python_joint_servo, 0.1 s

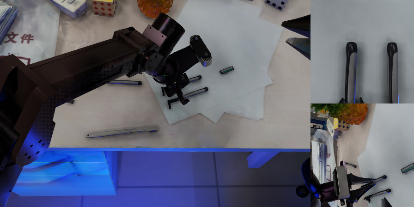R joints -22 100 83 -48 -60 10, 411 -306 193, 49 73 -48, -4 -53 -85, 52. L joints -41 134 106 -31 14 23, 397 -104 15, 19 -50 -85, -93 -37 1, 9. Camera -1 -1 697, 44 -5 -89, -1 -100 5
right.servo_j([-0.392, 1.751, 1.441, -0.836, -1.053, 0.177])
right.gripper.move(0.052)
left.servo_j([-0.713, 2.340, 1.849, -0.533, 0.236, 0.405])
left.gripper.move(0.009)

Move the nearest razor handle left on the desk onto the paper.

right.gripper.move(0.054)
left.servo_j([-0.712, 2.342, 1.841, -0.515, 0.233, 0.405])
left.gripper.move(0.000)
